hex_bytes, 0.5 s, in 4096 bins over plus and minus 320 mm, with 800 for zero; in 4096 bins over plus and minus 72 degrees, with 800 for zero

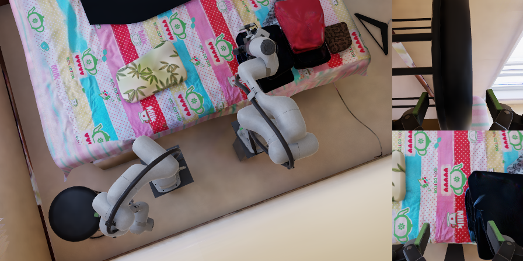R 273 1820 882, -18 88 43, 92 0 38, 91. L -561 2327 41, -98 1 19, -1 -100 0, 91. Camera 2200, 1 97 23, 100 -1 0

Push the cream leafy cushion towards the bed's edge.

8008008008008008000008037FF7FE7FC803803000
